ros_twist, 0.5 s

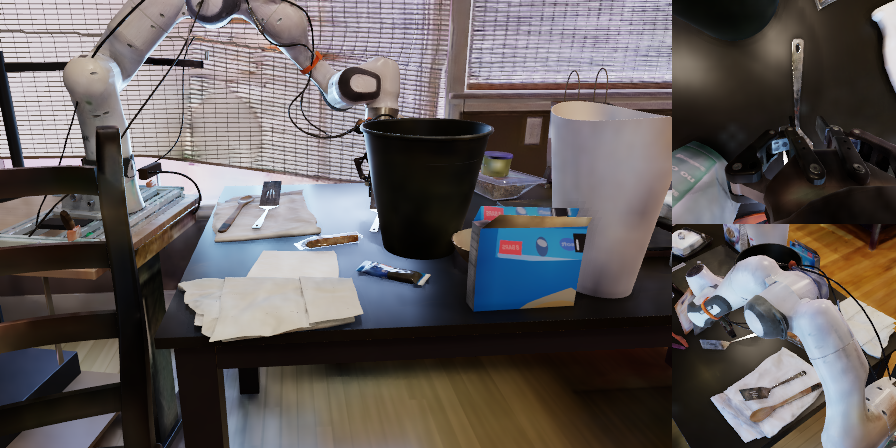R 676 126 64, -2 -26 -97, -100 3 2, 35. Camera 743 -1223 430, -13 94 -32, 99 13 0

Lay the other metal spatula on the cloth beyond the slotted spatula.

twist: {linear: {x: -0.001, y: -0.008, z: -0.054}, angular: {x: 0.00, y: 0.00, z: -0.01}}
gripper: {position: 0.034}
